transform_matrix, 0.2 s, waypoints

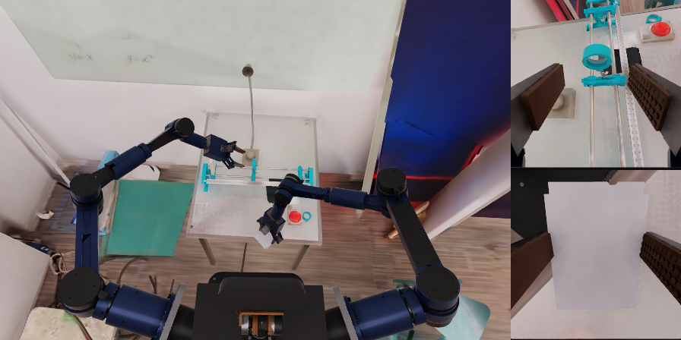R 339 -44 6, -12 13 -98, 74 67 0, 71. L 607 72 212, 8 -73 -68, -99 4 -16, 57. Camera -89 18 1334, 50 0 -87, 1 -100 1
right matrix: -0.660 0.741 -0.118 0.339 0.730 0.671 0.127 -0.044 0.174 -0.003 -0.985 0.006; gripper: 0.071
left matrix: -0.144 -0.986 0.080 0.607 -0.683 0.041 -0.730 0.072 0.716 -0.160 -0.679 0.212; gripper: 0.057

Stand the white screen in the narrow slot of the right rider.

right matrix: -0.659 0.743 -0.117 0.339 0.732 0.669 0.127 -0.044 0.172 -0.002 -0.985 0.027; gripper: 0.068
left matrix: -0.142 -0.987 0.077 0.604 -0.681 0.041 -0.731 0.069 0.718 -0.156 -0.678 0.211; gripper: 0.058
